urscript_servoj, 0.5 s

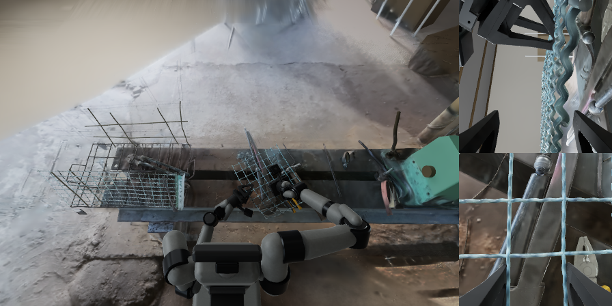R joints -67 73 -85 -111 77 21 5, 417 -234 109, 52 27 -81, 46 -89 0, 44. L joints 33 9 -25 -131 -98 -35 -11, 384 -117 128, 61 -79 1, 1 -1 -100, 59. Camera -123 4 1231, 54 -1 -84, 0 -100 1
servoj([-1.1657, 1.2815, -1.4917, -1.9453, 1.3455, 0.3613, 0.0838]) # right
rq_move(130) # right
servoj([0.5699, 0.1499, -0.4361, -2.2832, -1.7043, -0.6110, -0.1947]) # left
rq_move(89) # left

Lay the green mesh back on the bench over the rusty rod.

servoj([-1.1652, 1.2781, -1.4757, -1.8983, 1.3289, 0.3545, 0.0392]) # right
rq_move(255) # right
servoj([0.5699, 0.1499, -0.4361, -2.2832, -1.7060, -0.6110, -0.1947]) # left
rq_move(85) # left
